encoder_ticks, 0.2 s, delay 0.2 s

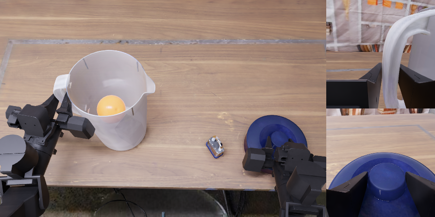R joints -7 98 25 50 0 1, 404 -298 66, 91 -11 -39, -12 -99 -1, 46. L joints 3 99 40 58 15 -5, 476 228 189, 98 -21 -3, -21 -97 10, 15. Camera 152 1 794, 43 0 -90, 0 -100 0
1970,3167,2334,2614,2045,2057,46,2083,3179,2501,2710,2217,1989,15

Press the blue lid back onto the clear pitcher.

1970,3132,2343,2582,2044,2056,2,2083,3179,2501,2710,2217,1989,0
